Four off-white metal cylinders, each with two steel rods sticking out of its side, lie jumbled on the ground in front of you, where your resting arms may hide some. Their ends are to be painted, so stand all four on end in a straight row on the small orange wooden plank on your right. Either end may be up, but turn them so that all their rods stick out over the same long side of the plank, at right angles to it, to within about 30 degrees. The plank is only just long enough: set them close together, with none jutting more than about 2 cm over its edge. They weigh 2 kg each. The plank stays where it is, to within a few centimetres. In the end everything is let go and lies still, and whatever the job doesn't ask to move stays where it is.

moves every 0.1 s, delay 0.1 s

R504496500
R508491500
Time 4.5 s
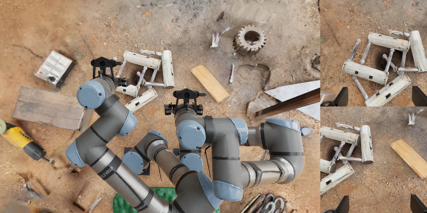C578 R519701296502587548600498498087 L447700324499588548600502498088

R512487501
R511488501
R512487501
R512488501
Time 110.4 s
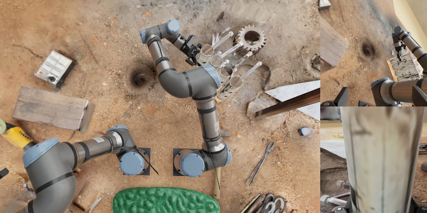C578 R566778378579525443442500419072 L348698232558547567561421502088

R500500500
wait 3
R500500500500500500516
R500500500500500500516
R500500500500500500516
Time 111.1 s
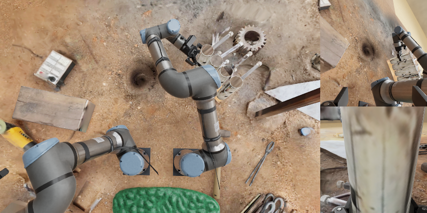C578 R566778378579525443442500419072 L348698232558547567561421502088

R500500500500500500516
R500500500500500500516
hold
hold
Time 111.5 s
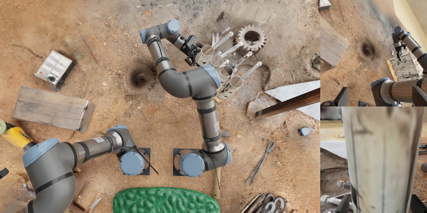C578 R566778378579525443442500419087 L348698232558547567561421502088

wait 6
R496496503
R492491505
R486483510
R480477514
R472468520
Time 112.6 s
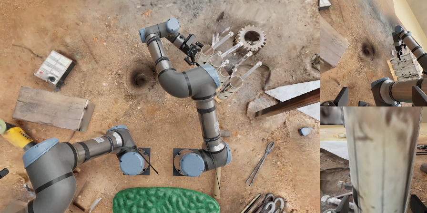C578 R564775379578525443442500419087 L348698232558547567561421502088

R466462524
R464458526
R463457526
R472468519
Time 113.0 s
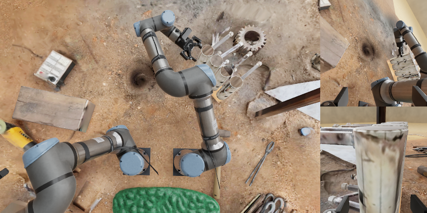C578 R557766385578525443442500419087 L348698232558547567561421502088

R481478512
R489488506
R494494503
R497497502
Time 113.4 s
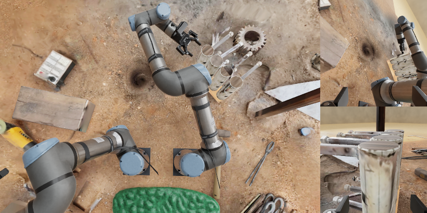C578 R552761388578525443442500419087 L348698232558547567561421502088

R498499501
hold
hold
hold
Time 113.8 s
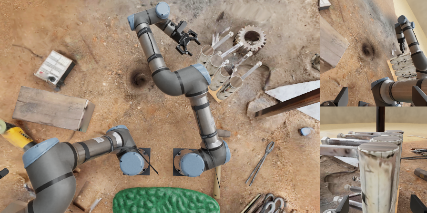C578 R552760388579525443442500419087 L348698232558547567561421502088

hold
hold
hold
hold
